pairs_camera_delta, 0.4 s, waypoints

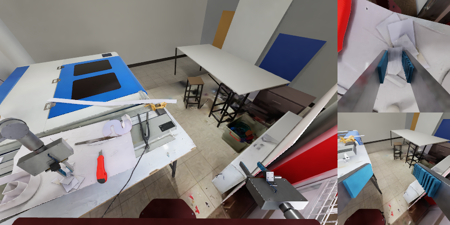R 380 244 530, -1 -38 92, 100 1 1, 74. L -498 288 565, 17 82 55, -73 48 -48, 25. Base. Camera 648, 1 -71 -70

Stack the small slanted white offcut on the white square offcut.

R: position x=+0 y=+0 z=+0 | L: position x=+0 y=+31 z=-12 rotation rx=-0.5 ry=+6.4 rz=+6.4 grip=-25 | base forward=+0 left=+0 turn_left=+0.1
